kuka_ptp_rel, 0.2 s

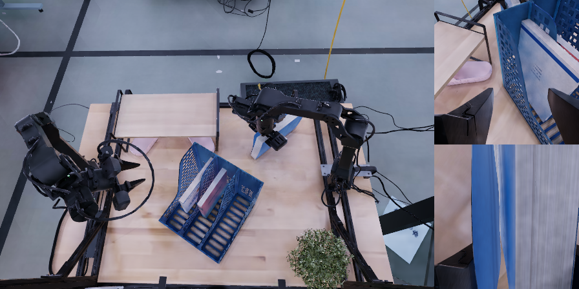R joints -24 105 88 -79 4 117, 138 -174 142, 3 -12 -99, -78 -63 5, 44. L joints -46 70 80 -82 -51 -65, -67 217 323, 38 -72 -59, -89 -46 -2, 43. Camera -310 -36 1041, 42 4 -91, 2 -100 -3

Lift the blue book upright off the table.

R: PTP_REL {A1 -0.01, A2 -0.04, A3 -0.72, A4 0.68, A5 0.01, A6 -0.02}
R: GRIP(0.0)
L: GRIP(44.3)
